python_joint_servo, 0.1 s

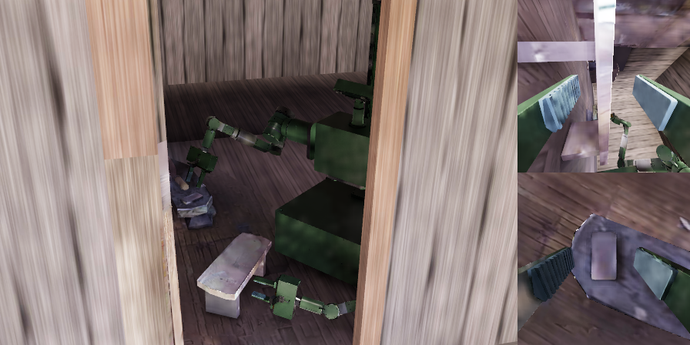R joints 51 -59 -11 -109 69 95 -33, 211 -760 192, 46 -6 -88, -13 -99 0, 72. L joints -104 -87 148 -66 23 -32 -124, 574 -82 123, 33 -94 12, -5 11 99, 62. Torso joints 28. Base. Camera 2024 1118 1512, -69 -57 -44, -63 77 0
right.servo_j([0.882, -1.030, -0.194, -1.909, 1.210, 1.662, -0.569])
right.gripper.move(0.072)
left.servo_j([-1.813, -1.515, 2.578, -1.148, 0.398, -0.550, -2.168])
left.gripper.move(0.062)
torso.move(0.028)
base.move(0.000, 0.000, 0.000)

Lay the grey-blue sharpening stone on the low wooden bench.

right.servo_j([0.882, -1.030, -0.204, -1.907, 1.206, 1.655, -0.574])
right.gripper.move(0.073)
left.servo_j([-1.813, -1.516, 2.578, -1.148, 0.400, -0.550, -2.169])
